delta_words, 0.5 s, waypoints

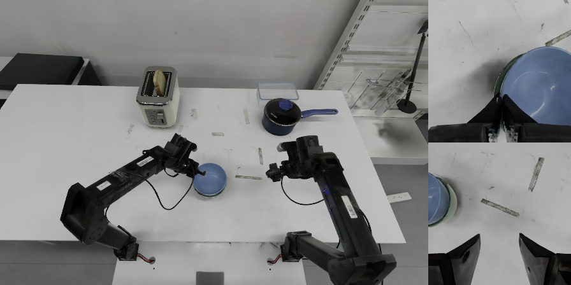R 234 731 344, -37 88 31, 91 27 32, 45. L -50 807 381, 45 87 19, 81 -30 -50, 3. Camera 883, 2 84 54, 100 -2 0

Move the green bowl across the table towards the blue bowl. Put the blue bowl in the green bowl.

R right 0 tipaway 0 open 1 L right 1 down 5 away 1 tipaway 0 close 3
